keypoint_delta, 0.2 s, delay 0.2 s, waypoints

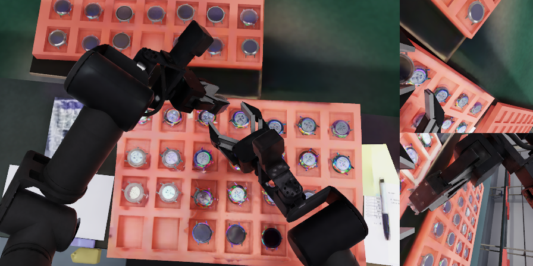R 57 794 230, -51 29 81, 85 1 53, 72. L 36 794 270, 70 72 4, 43 -37 -82, 42. Camera 948, 0 97 24, 100 0 0

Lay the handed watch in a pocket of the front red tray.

R490504515504501502497500497 L504498496493505512506494488
